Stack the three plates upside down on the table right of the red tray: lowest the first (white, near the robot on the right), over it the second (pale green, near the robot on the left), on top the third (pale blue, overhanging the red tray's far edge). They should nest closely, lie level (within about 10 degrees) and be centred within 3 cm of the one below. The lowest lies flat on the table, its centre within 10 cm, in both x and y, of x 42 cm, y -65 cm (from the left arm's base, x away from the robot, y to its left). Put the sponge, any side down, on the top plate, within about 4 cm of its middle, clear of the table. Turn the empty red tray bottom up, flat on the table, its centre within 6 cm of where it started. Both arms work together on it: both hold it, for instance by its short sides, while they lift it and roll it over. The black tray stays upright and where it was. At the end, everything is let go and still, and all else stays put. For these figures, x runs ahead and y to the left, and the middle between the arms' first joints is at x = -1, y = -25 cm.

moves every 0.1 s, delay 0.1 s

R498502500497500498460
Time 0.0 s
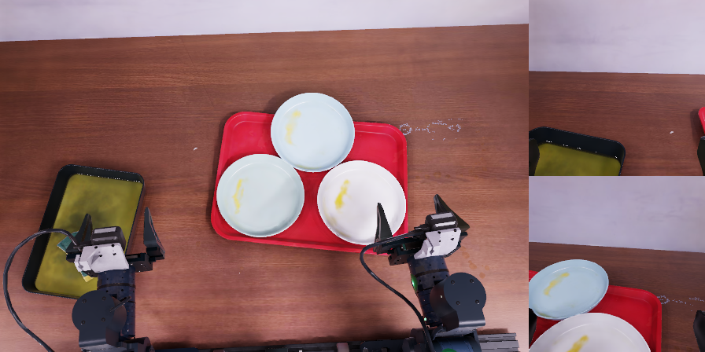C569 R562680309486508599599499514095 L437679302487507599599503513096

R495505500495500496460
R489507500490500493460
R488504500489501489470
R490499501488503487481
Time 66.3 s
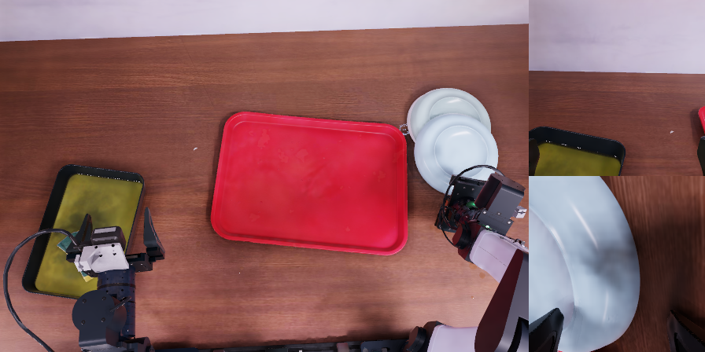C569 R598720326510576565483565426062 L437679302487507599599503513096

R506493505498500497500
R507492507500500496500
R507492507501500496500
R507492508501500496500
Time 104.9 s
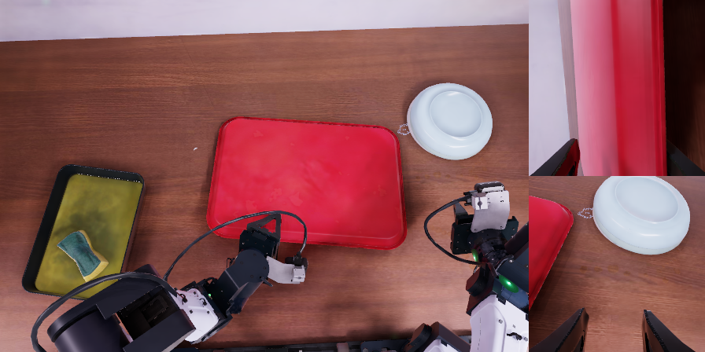C569 R595696313503556583599485506032 L507714306542548577490587452047

R494482507502498502500 L505504492484497494500
R495482506502499502500 L505498488485498494500
R495482506501499503500 L504493484485499494500
R495482507501499503500 L506490482486499494500
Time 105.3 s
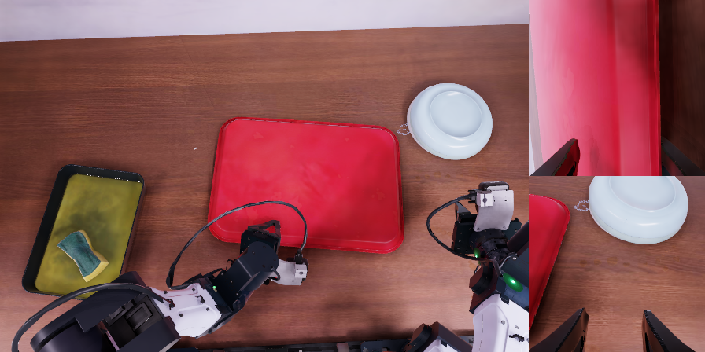C569 R596696312505561579600490501032 L506718303538562568490576436047

R496481507501500503500 L507484485488499494500
R496482506500501504500 L507479488489499494500
R495483505500501504500 L506475492492500495500
R495483507502499503500 L505477493494500496500
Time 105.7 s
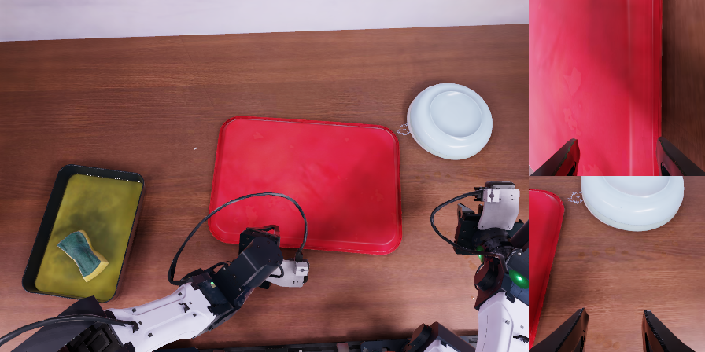C569 R596695310507567574600496494032 L506713300538569561492569428047

R494484508503498502500 L503480495496500497500
R494484508503497502500 L502484495497500498500
R493484509503496501500 L501487496497500498500
R493484510504495501500 L500489495497500499500
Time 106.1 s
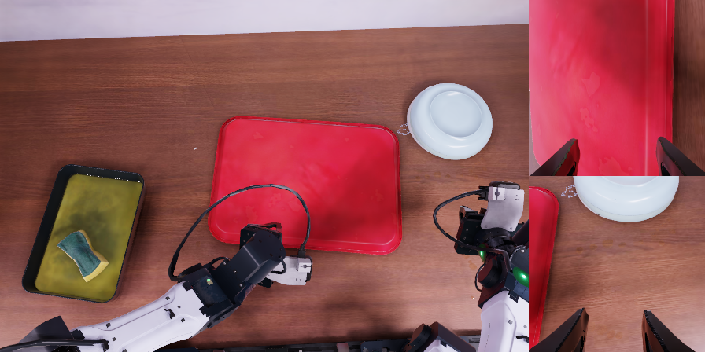C569 R597695309508569572599499490032 L507707300539570560492567426047

R492485510504495501500 L499491495497500499500
R491487509503494501500 L498491495
R491487509503494501500 L498491495497500500500
R491486510504494501500 L498492494497500500500
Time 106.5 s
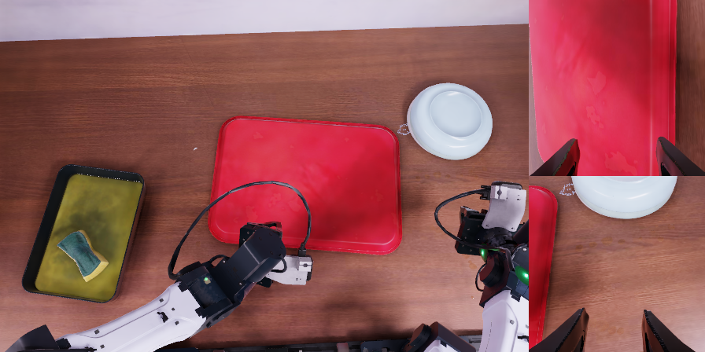C569 R597695308508571570599500488032 L506704299538571559491566426047

R492487510504494501500 L500494496
R492487511505493500500 L500496496
R492487511505493500500 L499499496
R492487511505493500500 L499500495
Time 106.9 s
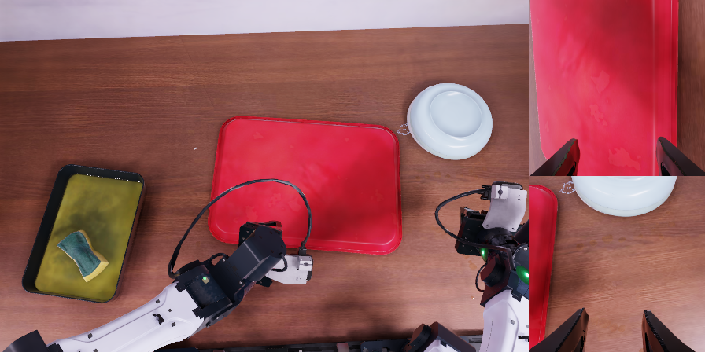C569 R597695308508571570599501488032 L506703299538571559491566426047

R492487511505493500500 L499499495
R492489510504493500500 L499499496
R493493507503495500500 L500499497
R495495505503496500500 L501500498
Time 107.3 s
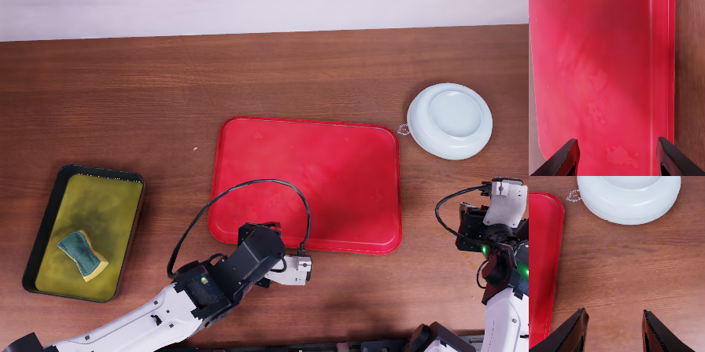C569 R595692310505569572600502491032 L506703298538572558492565425047

R497497503502497500500
R499499501
hold
hold
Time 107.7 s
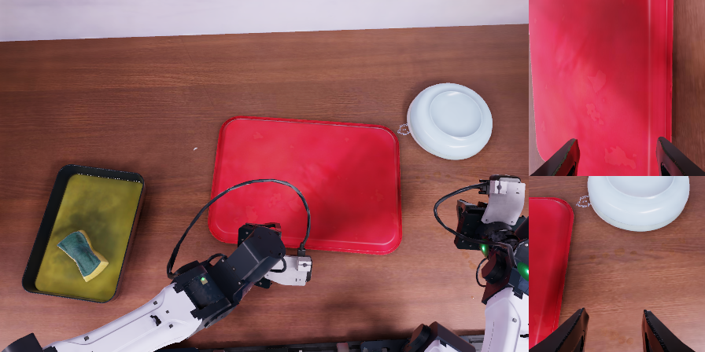C569 R594691311503568573600502494032 L506703298538572558492565424047

hold
R502500499
hold
R498500499500500500540 L493498501501497499500
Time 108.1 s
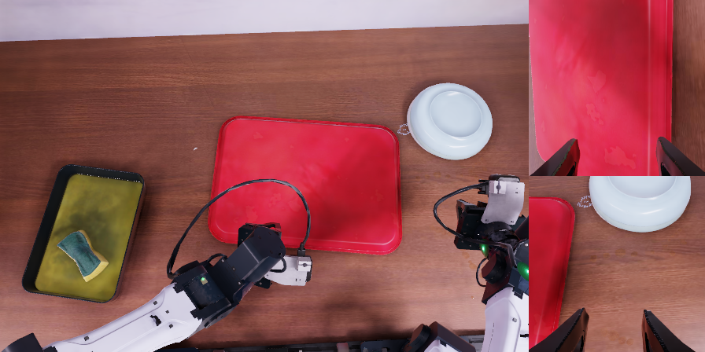C569 R594691311503568573600502495032 L506703298538572558492565424047

R494501499500500500540 L487496501502494498500
R485501498499498500530 L474494503504487497500
R476503496499497500512 L460498504504481497500
R469506493498496500506 L449504504503476498500
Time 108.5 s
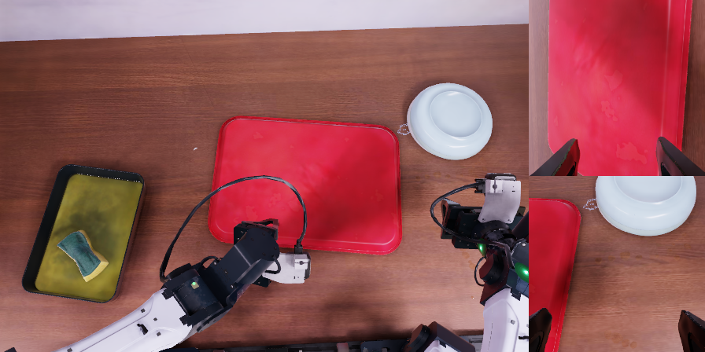C569 R590689312500566575600500500082 L502697299539567564503568427047

R466512490496497501500 L446505504503474498500
R464519488494498502500 L446504505504473498500
R465522487493499502500 L445503505505472497500
R467521487493499501500 L445504505505472497500
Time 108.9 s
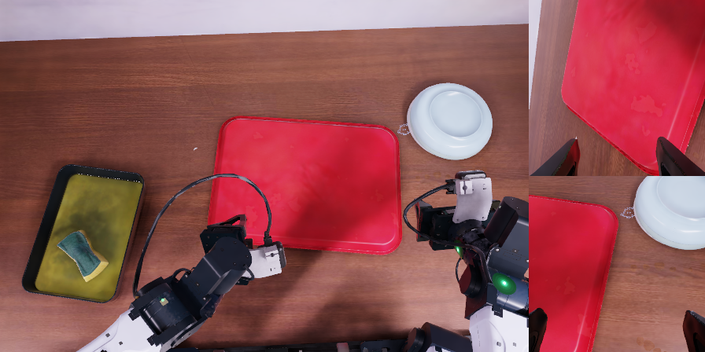C569 R576688312492565575599499511082 L488693301526561575525571434047

R469521487493500501500 L445504505504472497500
R470521487493501500500 L445504504504473498500
R471522487493501500500 L446504504504473498500
R473522487494502500500 L446504503504473498500
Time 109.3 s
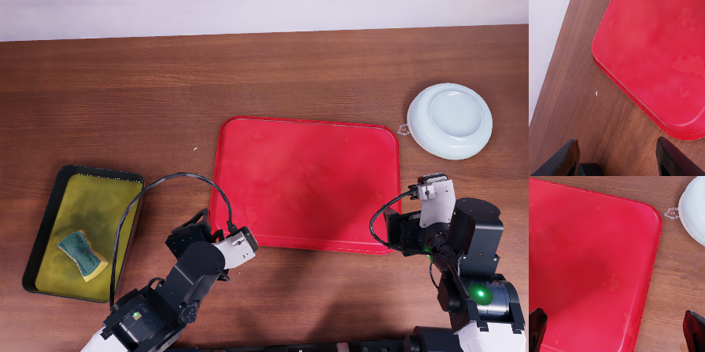C569 R560690309482567572597500524082 L471689303506553584548572451047

R474521488494502499500 L447504503503473497500
R474520489495502499500 L447505502503474497500
R475518491495502498500 L448505501503474497500
R476518492496503498500 L449506500503475498500
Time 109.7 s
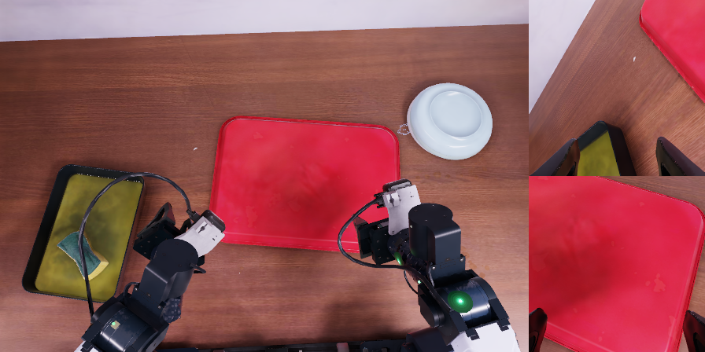C569 R548691307476568570595501531082 L457685305489548587563571469047

R476518493496503498500 L450506500502475497500
R476514495497502498500 L451507498502475497500
R476513495497502498500 L453506496503475496500
R475509497499501498500 L456505487503476496500
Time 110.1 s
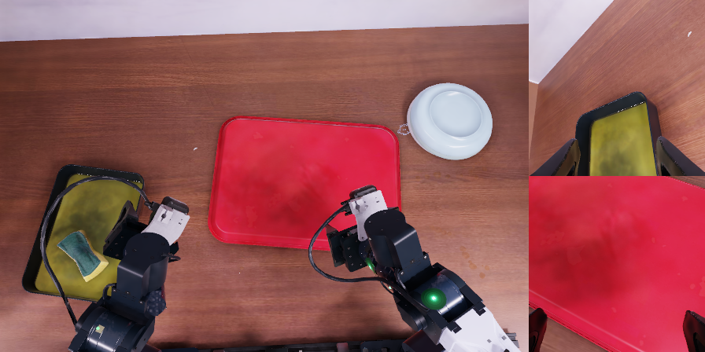C569 R535697303473573563592501539082 L440682305467544584574567493047

R473504499500501499500 L457506478503476496500
R483498502502503500500 L469508480502482497500
R483499502501503500500 L470508478503482497500
R481500501501502499500 L468512473501481497500
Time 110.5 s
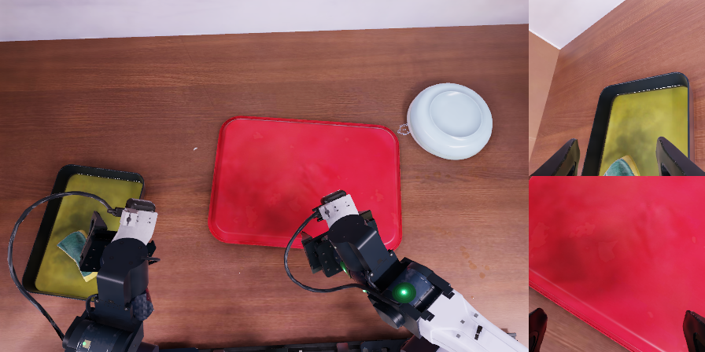C569 R527698303471573561590501543082 L432680300456542580577563509047

R482500501501501499500 L470512475501482498500
R481500500501501499500 L470511475502482498500
R478500500502500500500 L467512472501480497500
R481500501 L472513475500483498500
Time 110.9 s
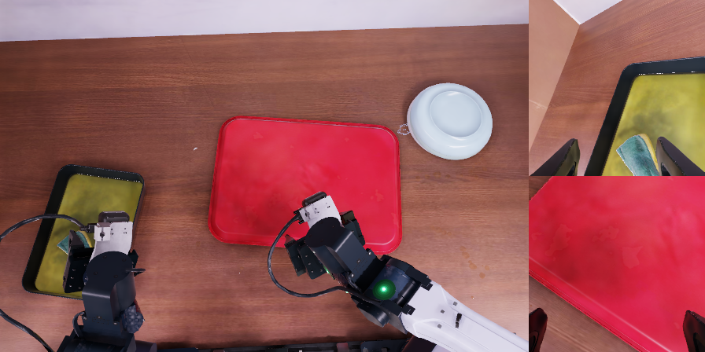C569 R518699302467574559588501548082 L422679291444540572576559527047

R481501500501500499500 L472512475500483497500
R478501500501500499500 L471512473501483496500
R480500501501500500500 L476512477500486496500
R480501500501500499500 L478512479500487496500
